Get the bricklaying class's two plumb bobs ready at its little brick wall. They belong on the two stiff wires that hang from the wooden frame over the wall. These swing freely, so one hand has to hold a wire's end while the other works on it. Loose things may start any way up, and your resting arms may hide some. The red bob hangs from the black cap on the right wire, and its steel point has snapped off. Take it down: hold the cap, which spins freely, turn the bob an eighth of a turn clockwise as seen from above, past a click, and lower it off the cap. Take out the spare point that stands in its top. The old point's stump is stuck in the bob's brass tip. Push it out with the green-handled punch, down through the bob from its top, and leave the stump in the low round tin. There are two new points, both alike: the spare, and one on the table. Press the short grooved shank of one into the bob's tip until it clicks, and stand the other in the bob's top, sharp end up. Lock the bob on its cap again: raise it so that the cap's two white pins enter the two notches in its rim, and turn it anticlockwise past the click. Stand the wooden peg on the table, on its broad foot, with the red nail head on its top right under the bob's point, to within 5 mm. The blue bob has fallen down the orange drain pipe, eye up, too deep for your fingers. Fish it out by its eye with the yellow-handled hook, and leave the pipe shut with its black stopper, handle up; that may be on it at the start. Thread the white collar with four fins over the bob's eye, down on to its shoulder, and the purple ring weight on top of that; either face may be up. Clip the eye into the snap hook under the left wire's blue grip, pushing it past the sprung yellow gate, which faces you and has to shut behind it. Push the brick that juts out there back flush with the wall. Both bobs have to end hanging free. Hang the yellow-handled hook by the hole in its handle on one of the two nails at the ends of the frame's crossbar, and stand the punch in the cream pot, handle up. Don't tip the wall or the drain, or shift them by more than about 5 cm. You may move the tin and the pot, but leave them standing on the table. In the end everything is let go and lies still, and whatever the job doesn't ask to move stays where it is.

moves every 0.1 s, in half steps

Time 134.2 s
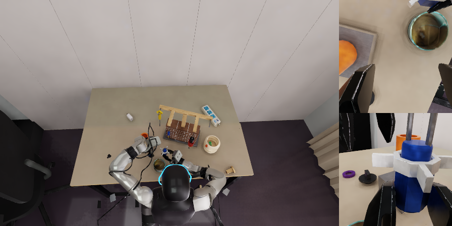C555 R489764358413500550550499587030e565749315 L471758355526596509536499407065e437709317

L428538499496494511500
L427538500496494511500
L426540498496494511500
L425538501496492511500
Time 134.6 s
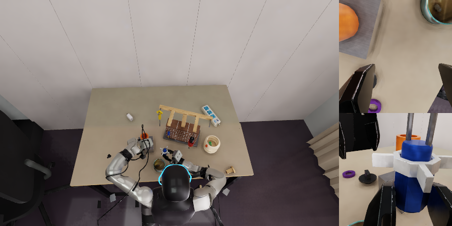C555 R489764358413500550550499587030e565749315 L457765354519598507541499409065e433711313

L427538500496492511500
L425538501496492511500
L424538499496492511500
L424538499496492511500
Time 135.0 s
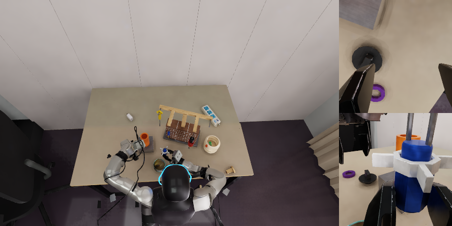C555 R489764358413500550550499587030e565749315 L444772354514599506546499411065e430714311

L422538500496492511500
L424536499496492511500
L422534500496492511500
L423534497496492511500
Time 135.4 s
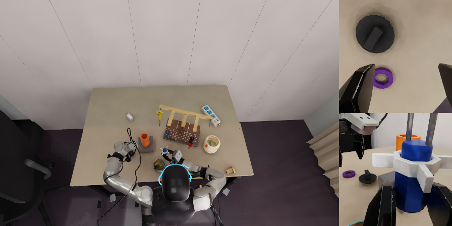C555 R489764358413500550550499587030e565749315 L431778354508600504551499414065e429717311

L428534497496492511500
L451524499497496508500
L460518499497496508500
L462518499496496506500
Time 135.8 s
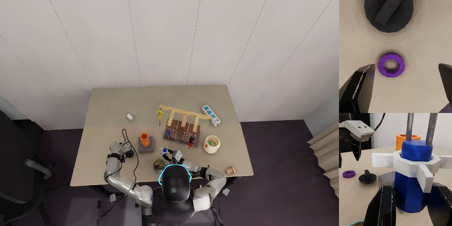C555 R489764358413500550550499587030e565749315 L422783354504600503554500416065e429720312

L462518496496496506500e497524504
L465514497498496505500e496522502
L475506503
L479502508
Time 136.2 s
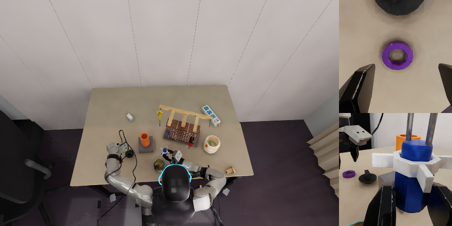C555 R489764358413500550550499587030e565749315 L417785353501600502555501417065e429723312

L483508502499498503500
L482508500
L481508498
L481508498497498504500
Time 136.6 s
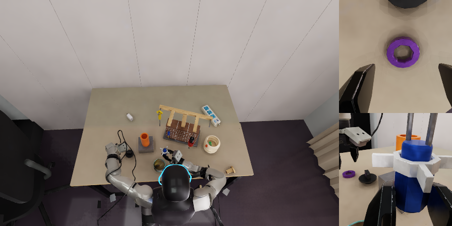C555 R489764358413500550550499587030e565749315 L415787354501600502556501417065e429725313

L488504497
L492502497
L493502495
L493502495
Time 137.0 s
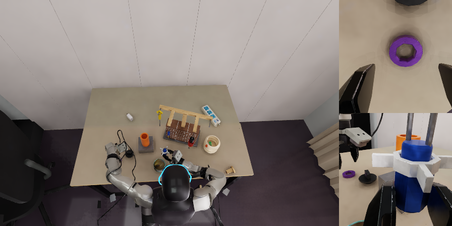C555 R489764358413500550550499587030e565749315 L414787354500600501556501417065e430725314

L496502495
L496502495
L496502495
L496502495
L496500497
hold
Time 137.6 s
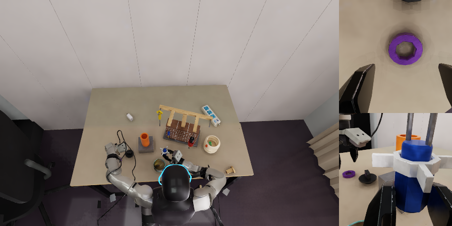C555 R489764358413500550550499587030e565749315 L413787353499600500556501417065e430725314

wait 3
L500500500510498489500
L499500498517496476500
L503498501526496465500
L504494509529496464500
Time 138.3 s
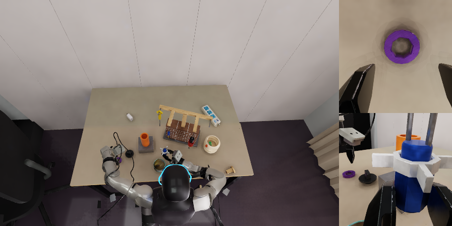C555 R489764358413500550550499587030e565749315 L412788351512599508558499419065e428727311

L505502511528496466500
L507510514528496471500
L508526516520496482500
L514538520513500489500
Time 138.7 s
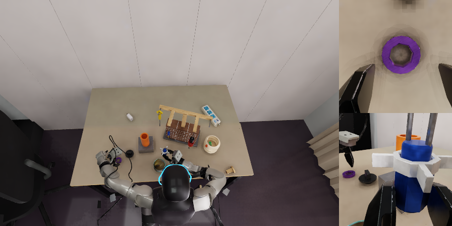C555 R489764358413500550550499587030e565749315 L414793352526595518560499420065e427732309

L509528518507500497500
L501514511506498499500
L496502506504496500460
L500500504504498498460
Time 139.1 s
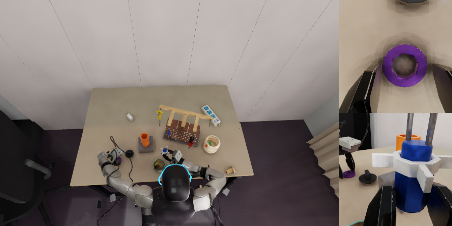C555 R489764358413500550550499587030e565749315 L414796353526594520560500420047e428735311

L500498504504498498460
L502498504504498498460
L502498504502500499460
L501498502502500499460
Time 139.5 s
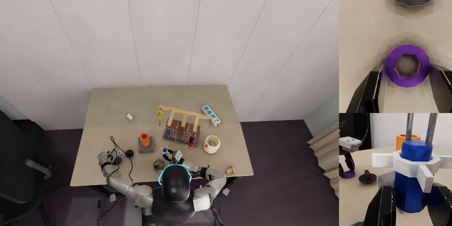C555 R489764358413500550550499587030e565749315 L414796353526594520560501420043e428734311

L505470502
L512440503502504499490
L515440499
L536456496496512500490
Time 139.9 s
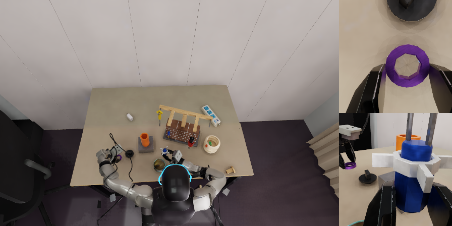C555 R489764358413500550550499587030e565749315 L416787355527594523559503419043e426728308

L555460498495518498490
L563458501496520500490
L564458498496520502490
L565454497496518502490
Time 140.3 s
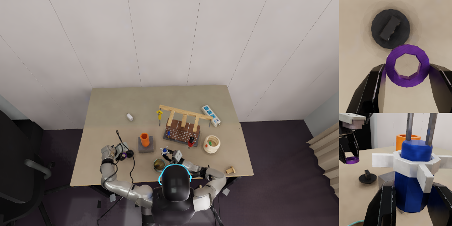C555 R489764358413500550550499587030e565749315 L425779355530593519551502414043e426722306

L564454498496518502490
L566452499496518502490
L564448500499516503490
L564448500499516503490
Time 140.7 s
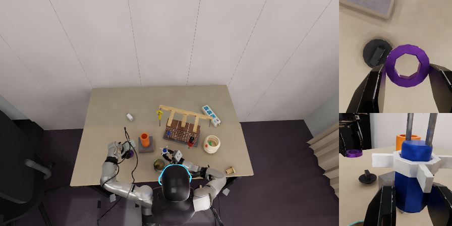C555 R489764358413500550550499587030e565749315 L438770355531594514541500409043e427717305

L564448500499514503490
L567448501502514504490
L569450500502516504490
L569450500502516504490e510494522
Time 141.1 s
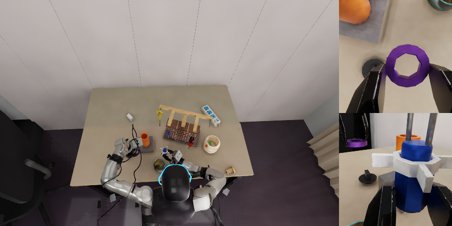C555 R489764358413500550550499587030e565749315 L449761355531594511534500406043e428714306

L570450502501516502490e515494526
L569446505504514503490
L571444504504514503490
L569450500502514504490
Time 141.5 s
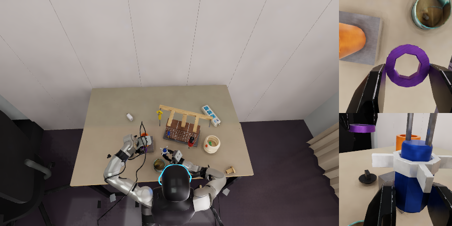C555 R489764358413500550550499587030e565749315 L461753355531595508526499403043e432712312

L569452500502512504490
L569456500503512501490
L572456501503514501490
L572458501502514499490
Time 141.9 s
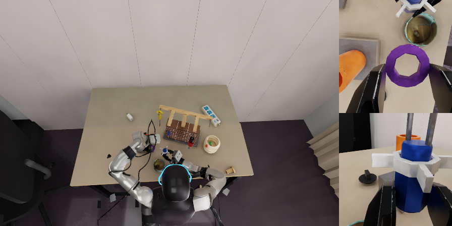C555 R489764358413500550550499587030e565749315 L473746355530595505517500401043e438709318

L571462504502514499490
L564468505501512497490
L555472504503512496490
L546476502504510498490
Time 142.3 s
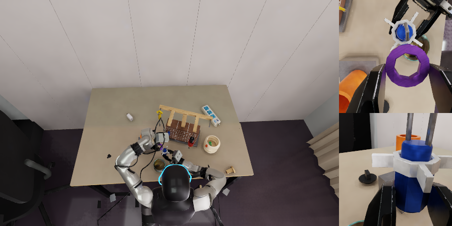C555 R489764358413500550550499587030e565749315 L484742356531595502510499400043e445706322

L537478502504508498490e527478505
L532488502504506498490e521482503
L524502504502506499490
L519510502500506500490
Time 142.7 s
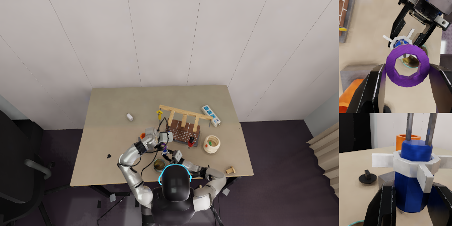C555 R489764358413500550550499587030e565749315 L489741356532595501506499400043e448704323

L517506503502506499490
L517506503504506500490
L520504504504506500490
L521502501504506498490
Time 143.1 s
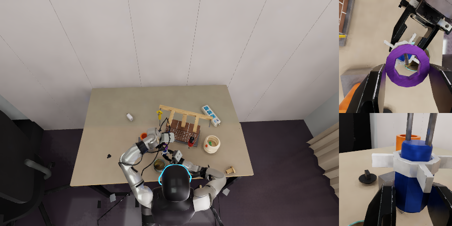C555 R489764358413500550550499587030e565749315 L491743356531595500504499400043e449705325

L516498501
L510496502
L507494501
L507494501
L507494501
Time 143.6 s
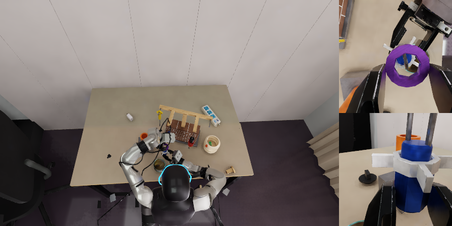C555 R489764358413500550550499587030e565749315 L492743356532595500504498400043e450705325

L505494502
L504496500
L503496501
hold
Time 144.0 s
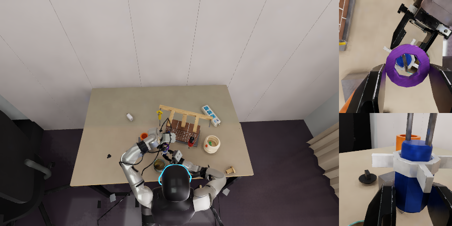C555 R489764358413500550550499587030e565749315 L492742356533595500503499400043e450705325

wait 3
L498506501
L497512499
L495518498499500498490
L494520496
L496524497
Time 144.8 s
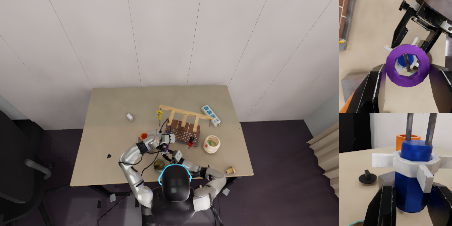C555 R489764358413500550550499587030e565749315 L492745356533595501503500400043e449707325

L498530496
L497530499
L497526499
L499522498
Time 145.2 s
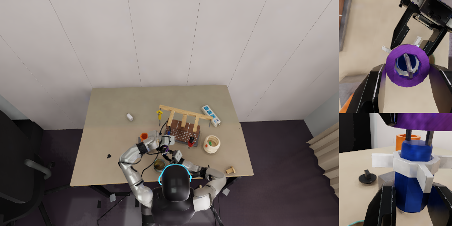C555 R489764358413500550550499587030e565749315 L492750356533595501502500400043e448709326

L499514498
L499512498
L497514499
L498518496
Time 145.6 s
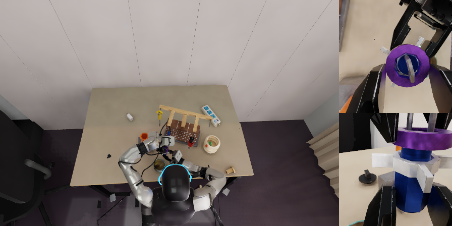C555 R489764358413500550550499587030e565749315 L492752356533595501502500400043e447710326

L498516496
L499512498
L499506498
hold
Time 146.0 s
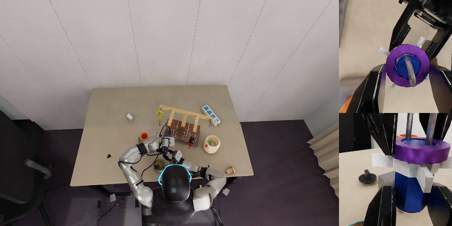C555 R489764358413500550550499587030e565749315 L492754356533595501502500400043e447711327

hold
hold
hold
hold
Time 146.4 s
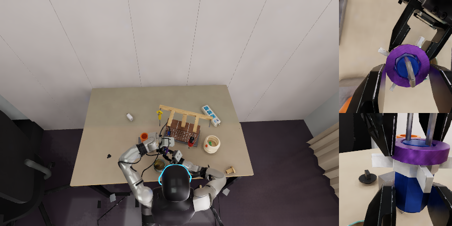C555 R489764358413500550550499587030e565749315 L492754356533594501503500400043e447711327

hold
L498500501500500500518
L498500501500500500518
L500500500500500500515
hold
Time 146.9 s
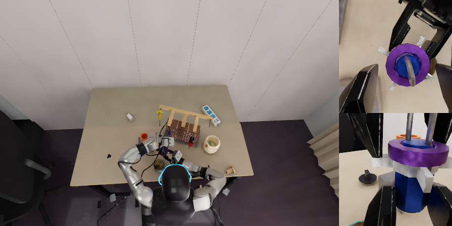C555 R489764358413500550550499587030e565749315 L491754356533594501503500400059e447711326

hold
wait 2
L491472500501500497500
L484442499
L485448501
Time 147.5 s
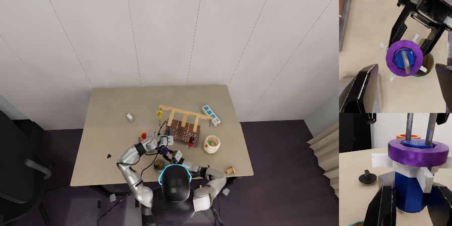C555 R489764358413500550550499587030e565749315 L490748356535594501502500400059e445709325

L489472510506492488500
L493486517508486474500
R505506520500516500490 L501486520512484465481
R511512537499530498490 L509488518515486462481
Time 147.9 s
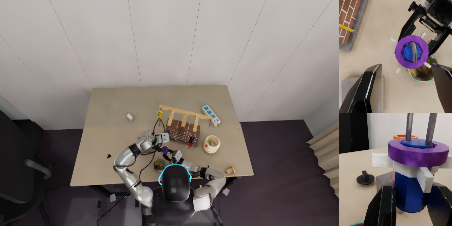C555 R489765360416500554554499584030e564749315 L488746359548588509512504401047e441711322

R515518550501538497490 L511490519515486462489
R520516555503540496490 L511488519517486461500
R520516555503540496490 L513486518517486461500
R522516554501540497490 L511484519517486461500
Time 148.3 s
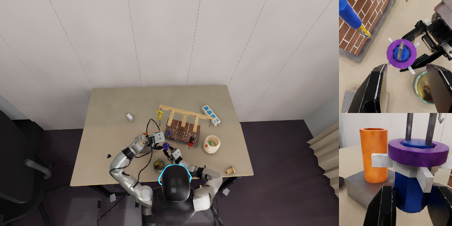C555 R491768368431501572572499569030e560753316 L489746362564574522524507403041e435717318

R522516554501540497490 L513484518517488461500
R522516554503540496490 L511482519518488463500
R516512539503528496490 L510482511514492473500
R511506519503514496490 L510482511514492473500
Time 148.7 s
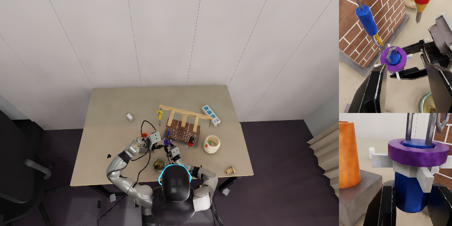C555 R494770376446501584584498554030e556756317 L489746365575558532534509406041e431722314

R508500507503506496490 L507484514516488468500
L507486519517484461500
L510480520518484460500e487540482
L509478518518486460500e491542486
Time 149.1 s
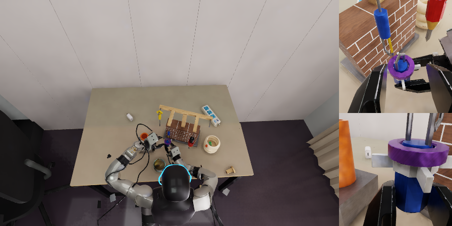C555 R495771376448501585585497553030e555756317 L489746368581540544545507411041e428728311

L507474519520486459500
L507472519521486461500
L509474518519486462500
L508478512514490473500
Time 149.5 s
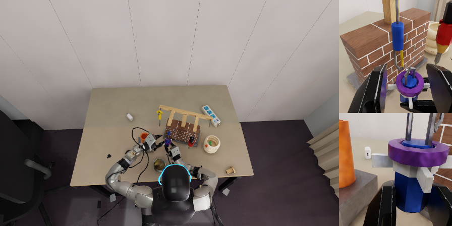C555 R495770376448501585585496552030e555756317 L490745372582517554555503416041e427735309

L505482511514490473500
L503484512515488471500
L503488510513492476500
L501486506509496487500
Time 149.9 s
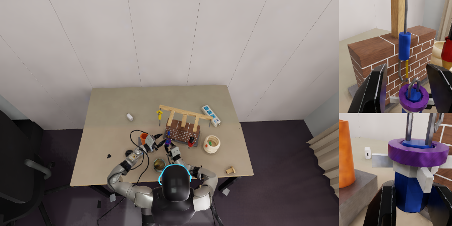C555 R495770376448501585585496552030e555756317 L490744374580502560560500420041e428740309

L501490502505498496500
L501494497
L503496496
L503494496
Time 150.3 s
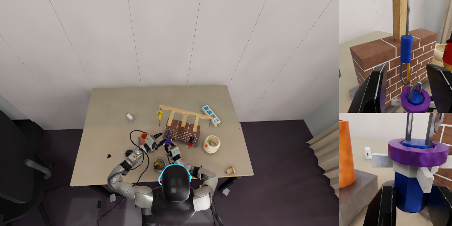C555 R495770376448501585585496552030e555756317 L490743374580501561561500420041e428741309

L501496497
hold
hold
hold
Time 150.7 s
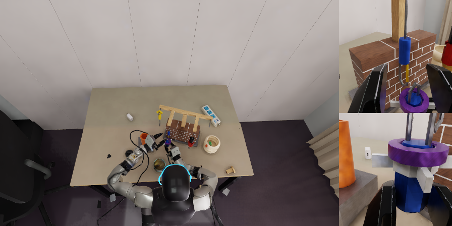C555 R495770376448501585585496552030e555756317 L491743373580500560560500420041e429741310

hold
L515498513
L531498523
L542502531
L540512532
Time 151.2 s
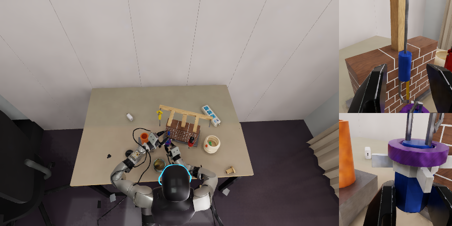C555 R495770376448501585585496552030e555756317 L496741377580498560560500420041e432742314

L530512525
L519512517
L511510508499500503460
L506506504499502503460
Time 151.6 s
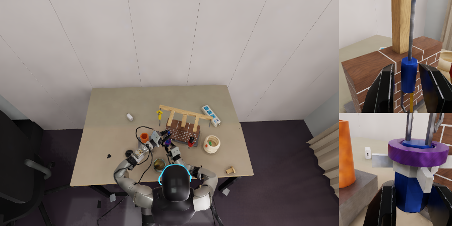C555 R495770376448501585585496552030e555756317 L499742380579499561561500421020e435743317

L504504500498502501475
L504504500498502501487
L504502500498500501487
L504504500500500500487
R502500508498500501490 L504504500
R503498516
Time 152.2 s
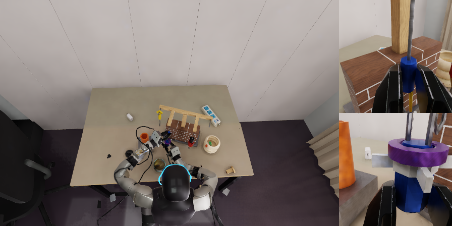C555 R494770377447501585585497553030e555756317 L499742380580499560560500420014e435743317

R506500522
R509502522
R509502522
R509500522
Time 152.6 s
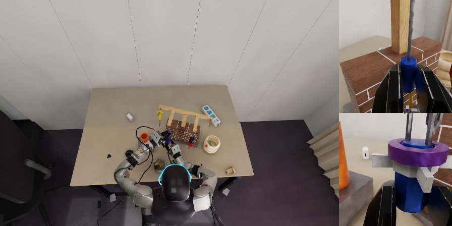C555 R495770380447502585585496553030e554755318 L499742380580499560560500420014e435743317

R508502516
R508504512
R508510507
R510518506
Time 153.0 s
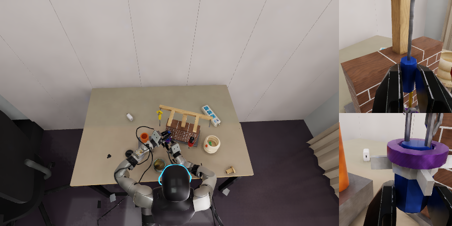C555 R494770381446500584584497554030e554755318 L499742380579499561561501421014e435743317

R510524506
R512530506
R513528505495504498490 L501502497498502501527
R512526503494504496490 L501502497498502501527
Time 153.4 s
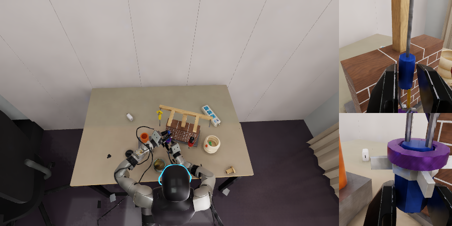C555 R495772382447500585585498553030e552757318 L499743380580501561561501420028e435743317

R510516502 L499498498500502500520
R504508500 L498488501
R504508500 L496490502
R504508500 L496490502
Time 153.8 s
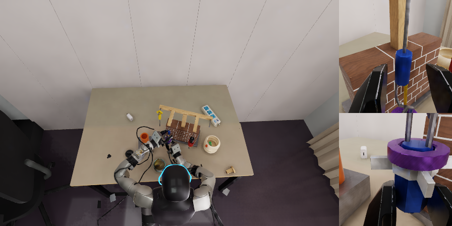C555 R495773382447501585585498553030e552757318 L500743380580501560560500420040e435743317

R504506500 L498490501
R503504501 L485494492
L473496482
L471498476
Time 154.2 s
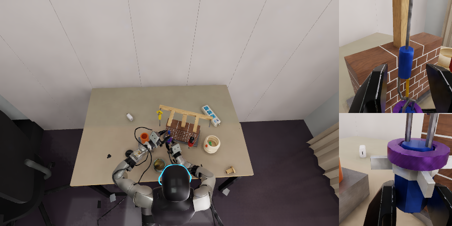C555 R496774382448501585585498552030e553757318 L497743379579501561561501421040e433743315

L485496483
L489496486
L488498488
L485502487
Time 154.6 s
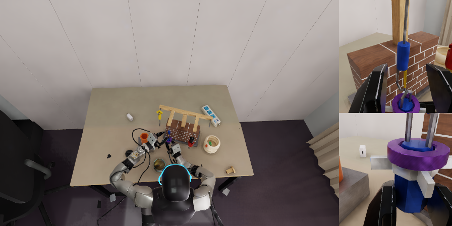C555 R496774382448501585585498552030e553757318 L493742376580500560560501420040e430741312

L488500488
L488500488
L488500488
L489502490
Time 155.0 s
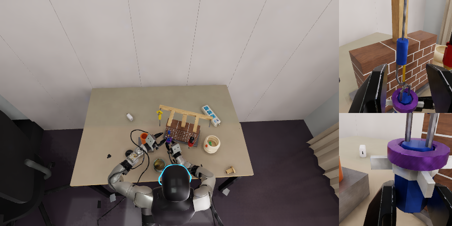C555 R496774382448502585585498552030e553757318 L491742374580500560560501420040e429741310

L493500495
L496500497
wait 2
L497504499
L497504499
